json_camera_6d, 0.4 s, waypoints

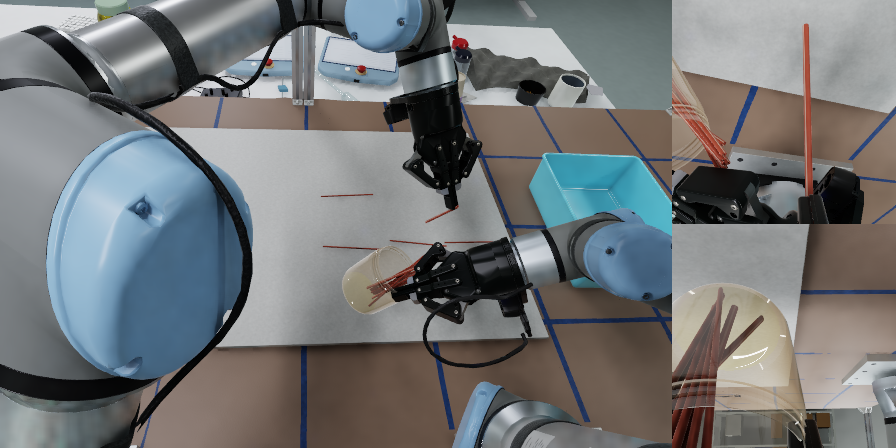R 100 108 615, -90 32 31, 6 78 -62, 4. L 181 -36 627, 26 91 31, 92 -34 22, 2. Camera 711, 7 -61 -79
{"right": {"position": [0.100, 0.108, 0.615], "rotation": [0.439, 0.534, 0.723, 0.062, 0.785, -0.617], "gripper": 0.004}, "left": {"position": [0.181, -0.036, 0.627], "rotation": [-0.307, -0.224, 0.925, 0.915, -0.337, 0.222], "gripper": 0.002}}

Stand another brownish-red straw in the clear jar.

{"right": {"position": [0.100, 0.109, 0.615], "rotation": [0.439, 0.533, 0.723, 0.062, 0.785, -0.616], "gripper": 0.000}, "left": {"position": [0.157, -0.020, 0.526], "rotation": [-0.740, 0.088, 0.667, 0.624, -0.280, 0.729], "gripper": 0.000}}
